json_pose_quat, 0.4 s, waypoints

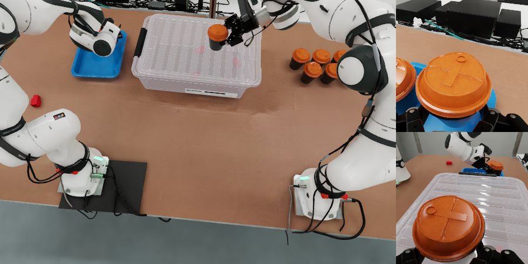R 574 -37 261, -15 82 -56, 98 18 1, 72. L 697 560 94, 76 30 -58, 37 -93 1, 72. Camera -202 -2 1038, 37 2 -93, 9 -100 1
{"right": {"position": [0.574, -0.037, 0.261], "rotation": [0.359, -0.564, -0.680, -0.302], "gripper": 0.072}, "left": {"position": [0.697, 0.560, 0.094], "rotation": [0.083, -0.871, -0.168, -0.454], "gripper": 0.072}}

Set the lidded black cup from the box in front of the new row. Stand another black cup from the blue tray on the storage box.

{"right": {"position": [0.567, -0.046, 0.266], "rotation": [0.356, -0.563, -0.686, -0.294], "gripper": 0.032}, "left": {"position": [0.689, 0.565, 0.102], "rotation": [0.090, -0.870, -0.173, -0.454], "gripper": 0.033}}
